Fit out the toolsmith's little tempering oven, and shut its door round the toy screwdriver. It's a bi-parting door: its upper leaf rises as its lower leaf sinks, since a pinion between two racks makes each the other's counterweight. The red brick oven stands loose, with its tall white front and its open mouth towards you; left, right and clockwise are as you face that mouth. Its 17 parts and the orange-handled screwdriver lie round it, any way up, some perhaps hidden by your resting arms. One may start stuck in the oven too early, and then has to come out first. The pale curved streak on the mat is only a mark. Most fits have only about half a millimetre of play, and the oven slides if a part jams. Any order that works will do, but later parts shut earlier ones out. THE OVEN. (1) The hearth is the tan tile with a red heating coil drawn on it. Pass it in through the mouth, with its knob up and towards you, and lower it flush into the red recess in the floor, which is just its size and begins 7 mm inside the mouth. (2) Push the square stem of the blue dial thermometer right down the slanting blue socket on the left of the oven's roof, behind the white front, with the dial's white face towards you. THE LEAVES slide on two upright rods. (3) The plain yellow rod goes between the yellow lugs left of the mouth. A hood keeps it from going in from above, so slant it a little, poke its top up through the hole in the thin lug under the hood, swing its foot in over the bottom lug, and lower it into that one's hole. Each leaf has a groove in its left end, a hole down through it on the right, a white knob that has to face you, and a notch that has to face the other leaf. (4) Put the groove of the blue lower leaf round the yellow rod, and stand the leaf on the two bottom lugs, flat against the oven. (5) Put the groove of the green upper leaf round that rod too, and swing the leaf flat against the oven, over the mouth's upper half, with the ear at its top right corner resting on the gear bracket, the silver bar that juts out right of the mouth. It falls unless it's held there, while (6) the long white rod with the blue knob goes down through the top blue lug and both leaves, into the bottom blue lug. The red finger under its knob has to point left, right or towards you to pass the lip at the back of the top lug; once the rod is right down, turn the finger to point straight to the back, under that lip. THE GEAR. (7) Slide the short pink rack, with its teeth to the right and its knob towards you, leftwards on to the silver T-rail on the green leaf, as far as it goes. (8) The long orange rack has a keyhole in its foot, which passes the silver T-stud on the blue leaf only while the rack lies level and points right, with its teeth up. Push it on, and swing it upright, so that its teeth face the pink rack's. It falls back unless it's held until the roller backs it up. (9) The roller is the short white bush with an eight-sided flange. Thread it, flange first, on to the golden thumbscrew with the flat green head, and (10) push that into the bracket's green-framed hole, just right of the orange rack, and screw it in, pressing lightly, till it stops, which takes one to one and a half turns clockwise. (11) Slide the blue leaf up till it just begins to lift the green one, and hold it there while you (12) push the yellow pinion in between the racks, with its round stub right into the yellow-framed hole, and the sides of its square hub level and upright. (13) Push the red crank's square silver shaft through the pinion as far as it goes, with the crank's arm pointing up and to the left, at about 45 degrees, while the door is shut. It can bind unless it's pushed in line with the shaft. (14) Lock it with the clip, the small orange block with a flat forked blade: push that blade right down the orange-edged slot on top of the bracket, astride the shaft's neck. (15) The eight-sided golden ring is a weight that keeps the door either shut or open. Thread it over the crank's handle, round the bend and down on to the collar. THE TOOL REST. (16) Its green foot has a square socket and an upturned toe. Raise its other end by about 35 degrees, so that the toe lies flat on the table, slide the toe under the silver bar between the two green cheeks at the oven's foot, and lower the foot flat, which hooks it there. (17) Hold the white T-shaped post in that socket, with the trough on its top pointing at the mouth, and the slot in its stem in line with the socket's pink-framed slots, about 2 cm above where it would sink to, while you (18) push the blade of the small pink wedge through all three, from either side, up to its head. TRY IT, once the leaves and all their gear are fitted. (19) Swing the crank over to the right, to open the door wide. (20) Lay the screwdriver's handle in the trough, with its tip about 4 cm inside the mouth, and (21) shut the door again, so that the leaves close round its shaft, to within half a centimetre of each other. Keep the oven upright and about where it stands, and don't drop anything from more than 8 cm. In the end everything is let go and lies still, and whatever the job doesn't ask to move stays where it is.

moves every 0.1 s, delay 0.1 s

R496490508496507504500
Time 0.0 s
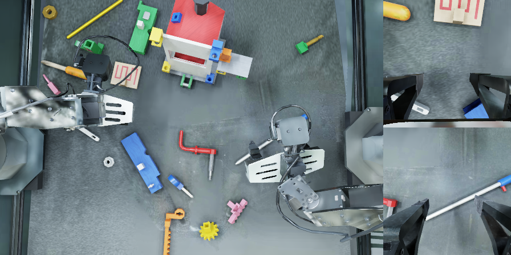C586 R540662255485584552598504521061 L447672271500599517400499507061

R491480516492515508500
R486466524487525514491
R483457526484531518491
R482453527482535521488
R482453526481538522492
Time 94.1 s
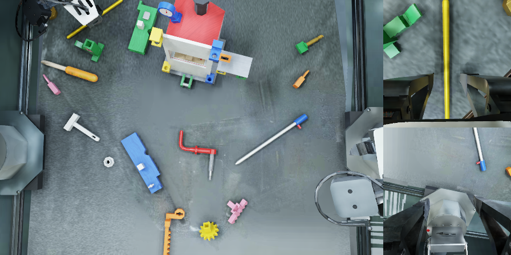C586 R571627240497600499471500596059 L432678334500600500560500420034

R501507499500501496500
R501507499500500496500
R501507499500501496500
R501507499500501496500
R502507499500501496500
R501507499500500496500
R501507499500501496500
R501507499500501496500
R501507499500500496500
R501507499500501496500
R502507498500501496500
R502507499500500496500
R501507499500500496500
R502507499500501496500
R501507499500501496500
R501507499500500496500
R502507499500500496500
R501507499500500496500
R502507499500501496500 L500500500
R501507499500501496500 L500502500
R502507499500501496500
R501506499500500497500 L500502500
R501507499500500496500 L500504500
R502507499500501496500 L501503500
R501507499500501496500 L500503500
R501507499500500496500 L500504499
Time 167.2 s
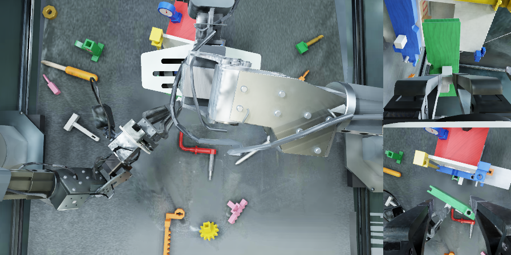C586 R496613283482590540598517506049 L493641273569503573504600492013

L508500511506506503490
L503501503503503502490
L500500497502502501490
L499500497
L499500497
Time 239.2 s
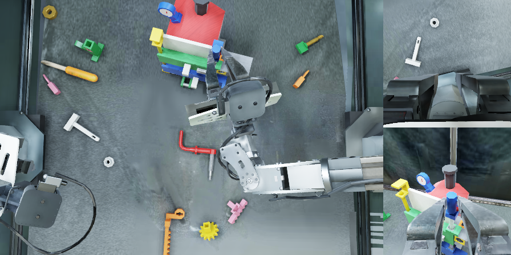C586 R507619292473516595596500528013 L426628235501600500525500597022

R500503501
R500502501
R500500500
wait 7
R500500500500493500490
R500500500500486500490
R500499500500483500490
R499499500500484500490
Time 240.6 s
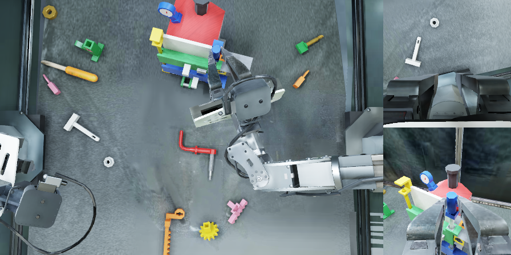C586 R507619292464516592593500537013 L426628235501600500525500597022

R499500500500484500490
R499499500500483500490
R500500501500483500490
R499500500500483500490
R499499500500484500490
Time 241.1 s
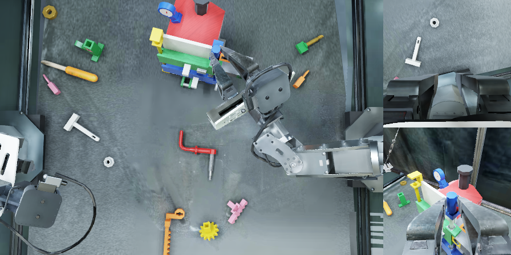C586 R507619292442516580581500559014 L426628235501600500525500597022

R500500500500484500490
R499500500500484500490
R499500500500483500490
R499500500500483500490
R499499500500483500490
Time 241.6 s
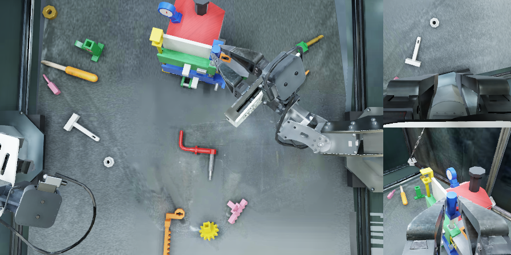C586 R507619291424517563564500577013 L426628235501600500525500597022

R499499500500484500490
R500500500500500500490
R500500500500500500490
hold
hold
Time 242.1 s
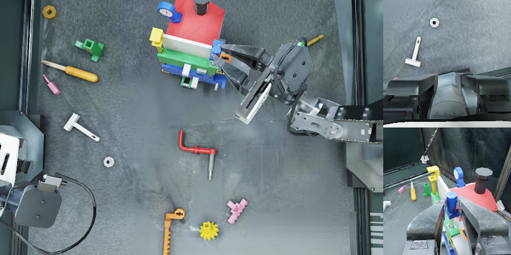C586 R507619291418517554555501583013 L426628235501600500525500597022

hold
hold
hold
R500500500500498500490
R500500500500496500490
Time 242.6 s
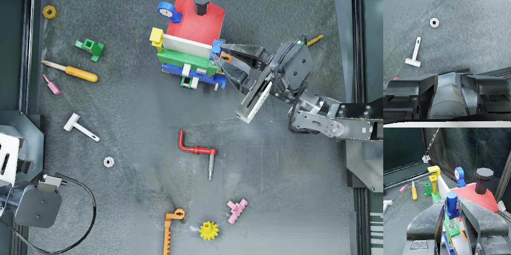C586 R507619291417517553554501584013 L426628235501600500525500597022

R499499500500495500490
R500500500500494500490
R500500500500494500490
R500500500500494500490
R500500500500495500490
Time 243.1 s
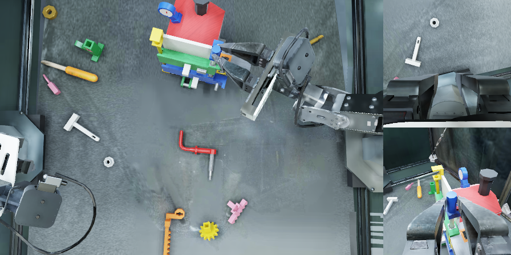C586 R507619291413517546547501588013 L426628235501600500525500597022

R499499500500495500490
R499499500500494500490
R499499499500494500490
R499499499501494501490
R499499499501494501490
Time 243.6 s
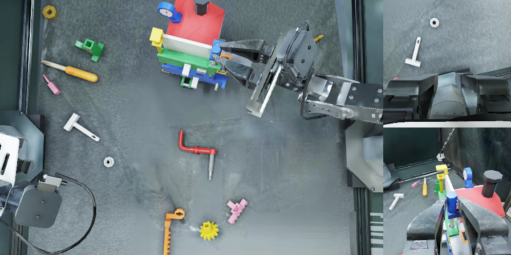C586 R506619291409517538539501592013 L426628235501600500525500597022

R499499499501496500490
hold
hold
hold
hold
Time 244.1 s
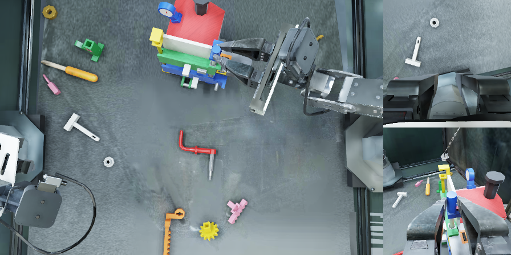C586 R507619291408517535536501593013 L426628235501600500525500597022

R499499500500500501514
R499499500500500500511
R500500500500500500509
hold
hold
hold
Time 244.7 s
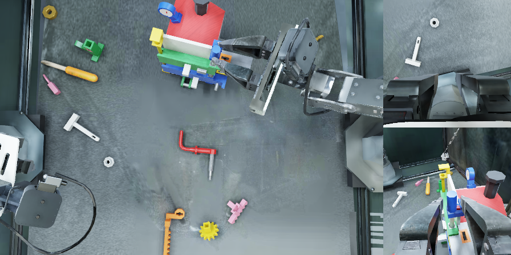C586 R507620291408518535535501593023 L426628235501600500525500597022

R509496497 L512505497500501500500
R518495492 L524509494500502499500
R526495488 L544513489499506497507
R529496486 L557514486498510495507
R534499472 L566514484497511494509
R537501459 L570513484497509493506
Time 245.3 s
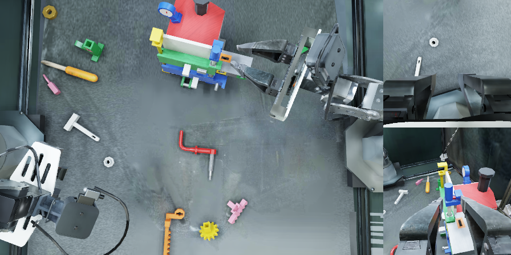C586 R516617288408516536537500593023 L440634231502600499533500594029

R535505447 L571512483497508494508
R524508460497499499500 L548506489498504495505
R524510459496500499500 L547506489498504496500
R518509475497502499500 L533501493498503496500
R519510470498498493500 L544504490498503496505
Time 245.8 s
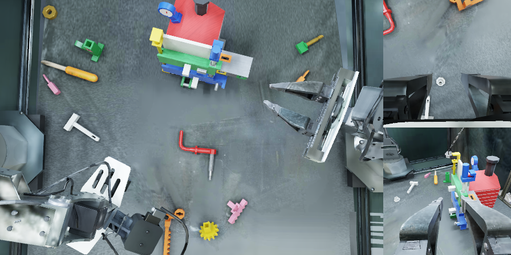C586 R529617270408515535535500594023 L463641226506600497543500590037

R518512474498496487500 L532500494499502496505
R522512466497494482500 L544503490498503496500
R519512466495494484500 L532499494498502496500
R520509468495492479500 L544502492499503496506
R517508474496492480500 L532498494499502496506
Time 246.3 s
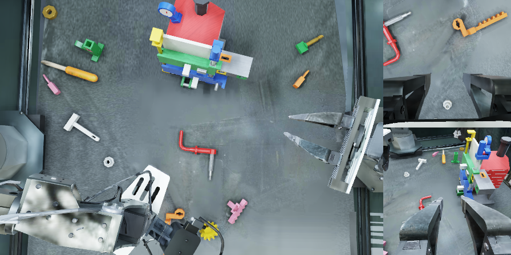C586 R539621258410534529528493596023 L478645223507600496547500588043

R523508469495489472500 L544502491498502496500
R529509467494486465500 L555505488498503495500
R533509466493483459500 L567509485498504495500
R534507474492484457500 L568511485498504495500
R533507480493486457500 L569512484498504495500
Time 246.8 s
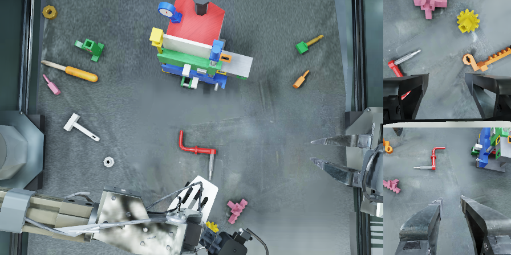C586 R552625248434574513503485599023 L500652218509599495551500586047

R534506485493486457500 L562515486498504495500
R535505486494485457500 L556516488498504495500
R534505484495487463500 L538515492498503495500
R533504480496489469500 L524515495498502495500
R520502484497493482500 L514502497498501495500
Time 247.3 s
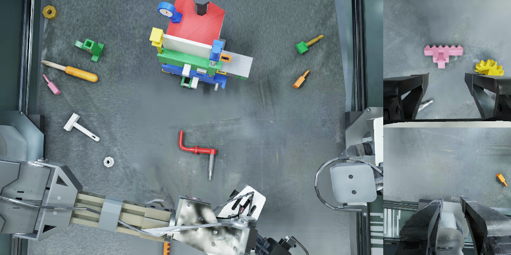C586 R568629244489599501477496597023 L521666213510599493556500583047

R507500490499495492500 L510491499498500496500
R499499495499497498500 L508482499498500496500
R497500496 L507482501499500496500
R496499497 L506481500499500496500
R496499497 L506482501499500496500
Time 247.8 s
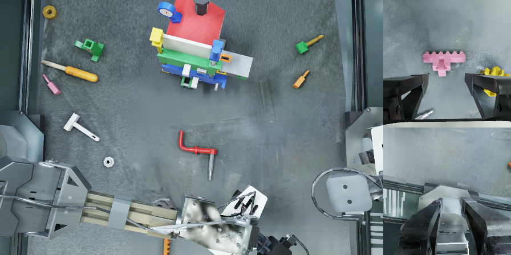C586 R573629241500600500472500596023 L522669213511599493557500582047

R496500498 L506482501498499496500
R496500497 L506482500499500496500
R496500497 L506483500499500496500
R496500497 L506482501499500496500
R496500497 L506483501499500496500
R496500497 L506483500498500496500
R497500498 L506483500498500496500
R498499499 L506483500499500496500
R498499499 L506483501499500496500
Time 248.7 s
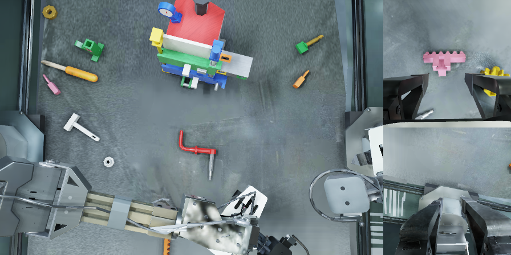C586 R572629241501600499472501596023 L522669213511599493557500582047

L506483500499500496500
L505482500499500496500
L506481500498500495500
L506481500498500495500
L505482500499500496500
L503483501499500497500
L504482501499500497500
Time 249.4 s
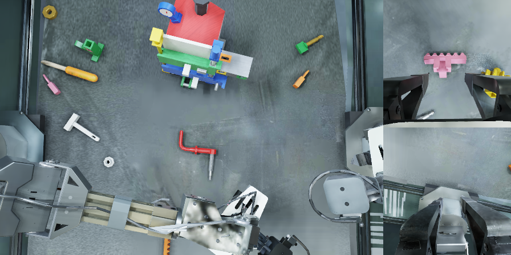C586 R572629241501600499471501596023 L523670213512599493557500582047

L504482501499500496500
L505482500498500496500
L505482500498500496500
L504482501499500497500
L504482501499499497500
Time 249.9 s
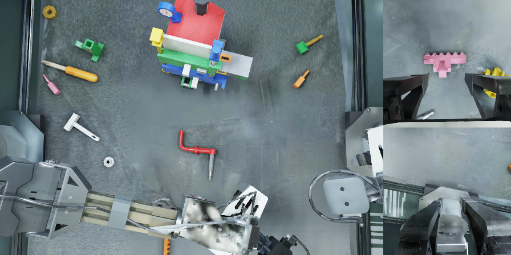C586 R572629241500600499471501596023 L523670213511599492557500582047

L505482502499499496500
L505482500499500496500
L505482500499500496500
L505481500498500496500
L505482500498500496500
L505486500499499496500
L505489501499499496500
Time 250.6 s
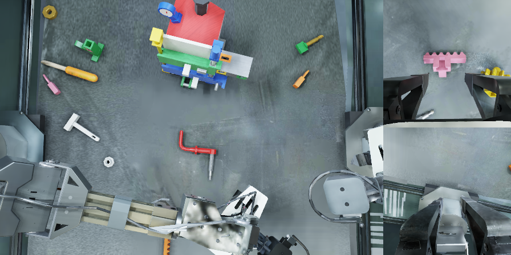C586 R572629240500600499471501596023 L523670213511599492557500582047

L505491500499500497500
L504493500499500497500
L505494501499499497500
L505492499498499497500
L504491499
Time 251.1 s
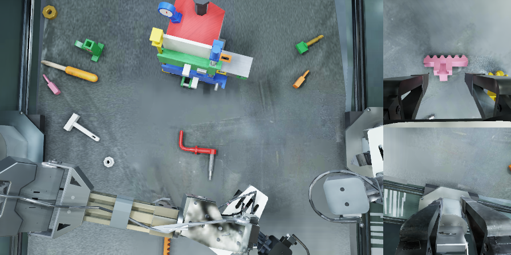C586 R572629240500600499471501596023 L524672213512599492557499582047

L503491500
L504490500499500497500
L505490501499500497500
L504492500
L504491500
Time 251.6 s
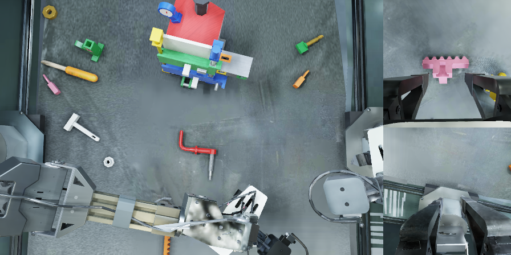C586 R572629240500600499471501596023 L524674212512599492557500582047

L504490500499500497500
L504489500499500497500
L504490500
L504491500
L504491500
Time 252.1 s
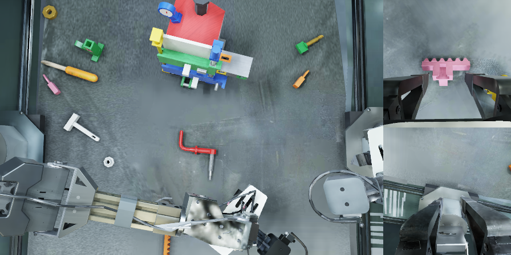C586 R572629240500600499471501596023 L524675212512599492557500582047

L504490500499500497500
L504490499499500497500
L504490500
L503489500
L503487500
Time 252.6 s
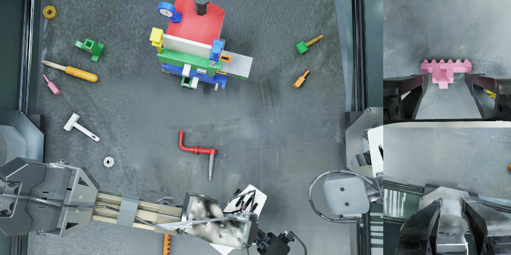C586 R572629240500600499471501596023 L524677212512599492557499582047

L503487500
L503487500
L503486500
L503487500
L503487500
L503486500
L503487500
L504486500
L504486500
L503485500
L503485500
L504485500499500497500
L504485500499500497500
L503485500
L504485500499500497500
L504485501499499497500
L503486500
L504485500499500497500
L503485500
L503485500
L504485501499499497500
L504485501499499497500
L503485500
L504484500499500497500
L505484500499500497500
L505483501499500497500
L505482500499500497500
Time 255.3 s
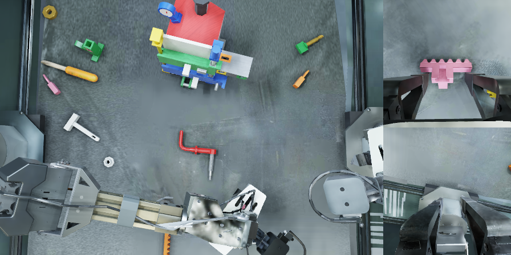C586 R572629240500600499471501596023 L524678212512599492557500582047

L507481500499500497500
L508481500499500496500
L508481500499500496500
L507482499498500496500
L507481499498500496500
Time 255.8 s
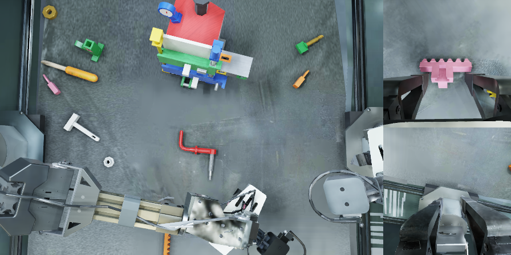C586 R572629240500600499471501596023 L524678212511599493557500582047

L507482499499500496500
L506482500499500496500
L507481500499500496500
L506482499499500496500
L507481500498499496500
L506483500499499496500
L507482500499499496500
L506482499499500496500
L506482500498500496500
L507482500498500496500
L506482500499499496500
L506482500499500496500
L506482501499500496500
L506482500498499496500
L506482499498500496500
L505483499499500496500
L505482500499500496500
L505482500499500497500
L505482500499500497500
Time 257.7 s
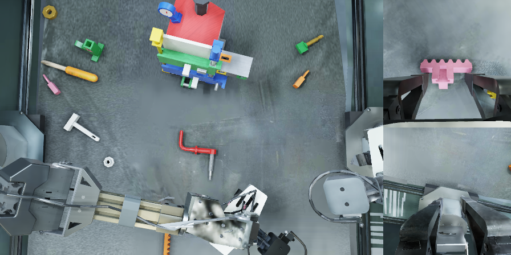C586 R572629240500600499471501596023 L525678212511599492557500582047

L505482500499500496500
L506482499498500496500
L506483500499499496500
L505482500499500496500
L505483500499500497500
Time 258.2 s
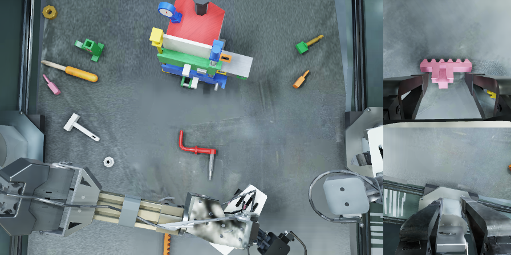C586 R572629240500600499471501596023 L524678212511599492557500582047

L505482500499499497500
L505482499499500496460
L506482499498500496460
L506482499498500496466
L505482500499500496476
L505482500499500496476
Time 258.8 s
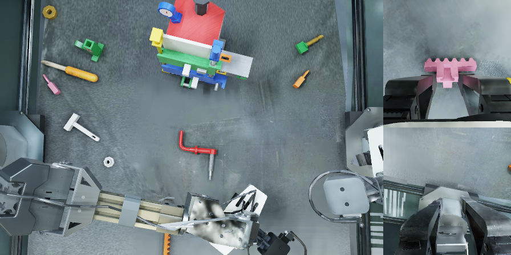C586 R572629240500600499471501596023 L524678212511599492557500582024

L505482500499500496476
L504482500499500497490
L505481499499500497490
L505482500499499497490
L506482500498499496490
L507481500498500496490
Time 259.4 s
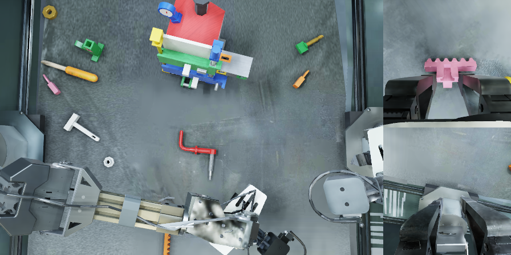C586 R572629240500600499471501596023 L524678212511599493557500582024

L506481500499500496490
L506481500499500496490
L506482499499500496490
L506482500498499496490
L506481500498499496490
L506482499499500496490
L506481500499500496490
L505482500499499496490
L505482500498499496490
L505482500498500496490
L505482500499500497490
L504482500499500497490
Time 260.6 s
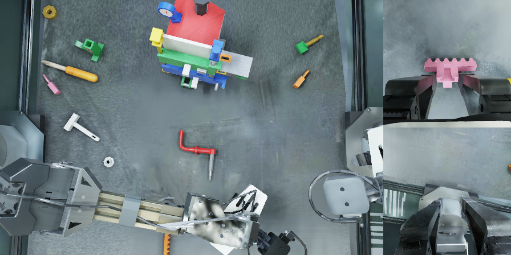C586 R572629240500600499471501596023 L525678212512599492557500582024

L505481500499500496490
L506481500498499496490
L505482500499499496490
L505481500499500496490
L505482500499500496490
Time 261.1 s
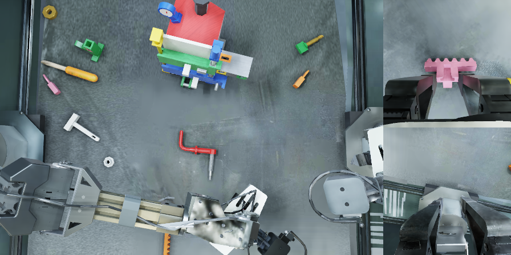C586 R572629240500600499471501596023 L525678212511599493557500582024

L505482500498500497490
L504482500498499497490
L505481501499500497490
L505481500499500496490
L506481500499500496490
L506481499499500496490
L505481499499500496490
L506481500498499496490
R486498499499503502500 L506472500498499496490
R471496499497506504500 L505462500499500496490
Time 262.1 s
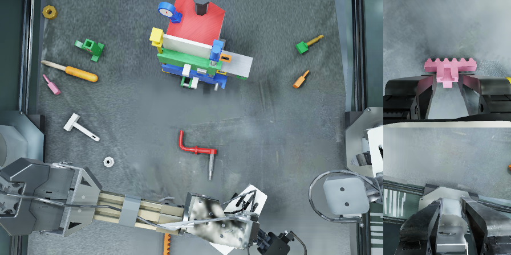C586 R571629240500600499471501596023 L524678212511599493557500582024

R449492498494513509500 L503449502506506498490
R436490499492519512500 L501439504512511498490
R427486499489523515505 L492440507521519501490
R424484499488525517505 L483447507527525504490
R423480499488526518505 L478454509531527505490
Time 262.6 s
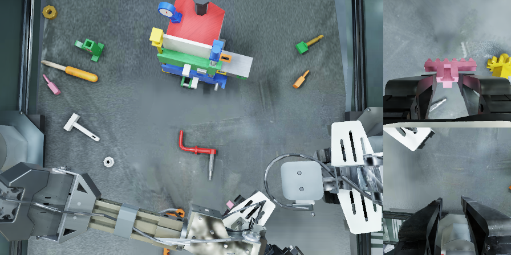C586 R548626238485598490492509599026 L522665216505599510569489571024

R423478499488526519500 L476458512533528505490
R424477500488525519500 L474459515533528505490
R423474500488525519500 L473456517533528505490
R423475501488524518500 L473455518533528505490
R424476501488524518500 L473457518534528505490
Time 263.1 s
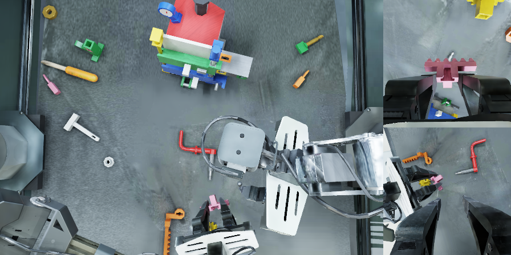C586 R516618236457589483525530592029 L510656221504583555595479525024

R430486501490521517500 L474459517533528505490
R436495500492519516500 L475460517533529505490
R452505497495512511500 L476459516533529505490
R466509495498505508500 L476460516534529506490
R482504496499501505500 L476460516534530506490
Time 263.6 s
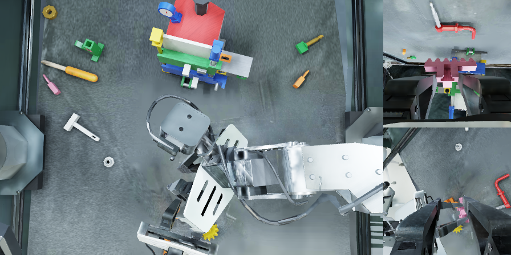C586 R489619236438577487543548577029 L498646228525548584596495474024

R491496499500501504500 L475460515534530506490
R496491499500500503500 L474460515533529506490
R498490499 L473461515533529507490
R498489498 L473462514529525506490
R499490500 L473464514525522505490
